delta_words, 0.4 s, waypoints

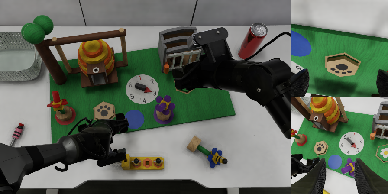R 86 568 322, -52 71 48, 83 27 50, 34. L -123 814 275, -8 86 50, -96 8 -28, 81. Camera 889, 0 91 41, 100 0 0

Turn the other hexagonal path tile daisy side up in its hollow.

R right 0 open 1 L left 9 down 12 away 40 tipaway 5 cw 6 tipleft 6 open 1
